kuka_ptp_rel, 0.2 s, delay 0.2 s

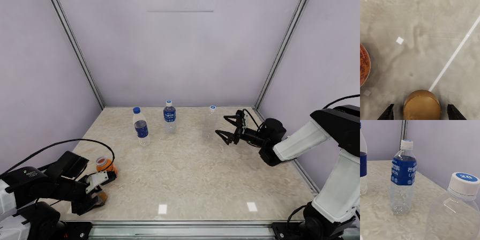R joints 15 105 29 78 -42 -8, 366 -187 164, 56 83 2, 82 -55 16, 93. L joints -23 42 15 -46 11 31, 114 313 20, 18 -29 -94, -83 -56 1, 56. Camera -86 2 574, 76 0 -65, 0 -100 0

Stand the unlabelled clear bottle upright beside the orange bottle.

R: PTP_REL {A1 -0.36, A2 0.23, A3 0.98, A4 -0.66, A5 0.27, A6 0.15}
R: GRIP(93.8)
L: PTP_REL {A1 0.49, A2 -1.11, A3 2.71, A4 -3.50, A5 0.14, A6 0.40}
L: GRIP(56.7)
